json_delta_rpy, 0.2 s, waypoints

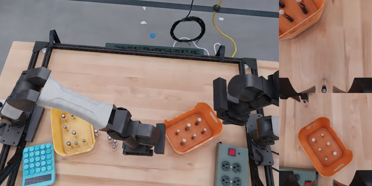R 6 -280 194, 1 46 -89, 100 -3 0, 33. L -79 12 53, -2 -36 -93, -100 4 1, 35. Camera -307 -7 967, 44 1 -90, 7 -100 2

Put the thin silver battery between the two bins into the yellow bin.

{"right": {"position": {"x": 0.0, "y": -0.1, "z": 0.0}, "grip": 0.43}, "left": {"position": {"x": 1.7, "y": 5.0, "z": -16.8}, "rotation": {"roll": 1.9, "pitch": -0.5, "yaw": 0.4}}}
